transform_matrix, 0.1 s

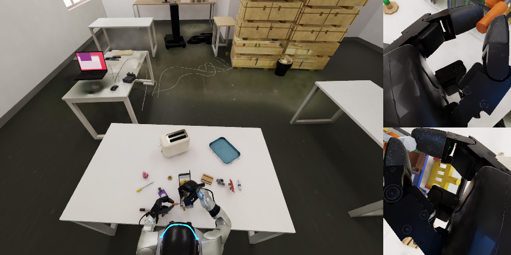R 239 7 112, -36 32 -88, 60 80 4, 10, tips 6 77 128, 5 95 124, -40 44 61. L 204 70 90, 15 -99 -1, -97 -15 20, 11, tips -1 -78 128, -1 -93 130, -41 -42 56. Camera -64 -54 1088, 67 3 -74, 4 -100 0
right matrix: -0.718 0.596 -0.359 0.239 0.508 0.801 0.316 0.007 0.476 0.044 -0.878 0.112; gripper: 0.010; thumb: 0.006 0.077 0.128; index: 0.005 0.095 0.124; middle: -0.040 0.044 0.061
left matrix: 0.199 -0.968 0.151 0.204 0.017 -0.150 -0.989 0.070 0.980 0.199 -0.014 0.090; gripper: 0.011; thumb: -0.001 -0.078 0.128; index: -0.001 -0.093 0.130; middle: -0.041 -0.042 0.056

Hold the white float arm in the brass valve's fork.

right matrix: -0.712 0.605 -0.356 0.239 0.515 0.795 0.319 0.007 0.476 0.044 -0.878 0.112; gripper: 0.000
left matrix: 0.197 -0.968 0.153 0.207 0.015 -0.153 -0.988 0.066 0.980 0.197 -0.015 0.090; gripper: 0.000
